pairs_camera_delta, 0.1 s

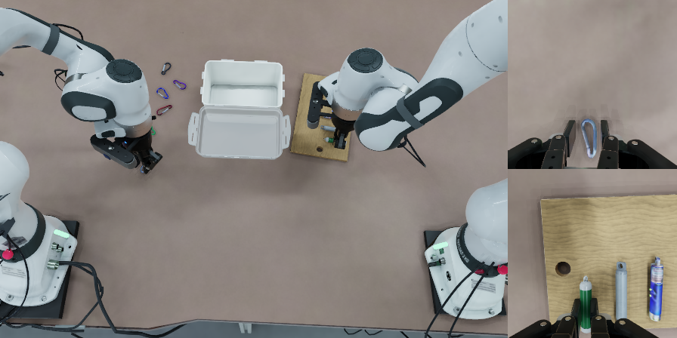R 232 -80 1233, 0 41 91, 20 -90 40, 13. L -303 -9 1207, -10 55 83, -85 -48 21, 32. Camera 1123, 1 -41 -91

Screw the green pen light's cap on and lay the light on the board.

R: position x=+0 y=+2 z=+5 rotation rx=-0.1 ry=-0.1 rz=-0.1 grip=-12 | L: position x=+0 y=+1 z=-4 rotation rx=-0.4 ry=-5.4 rz=-11.0 grip=+1
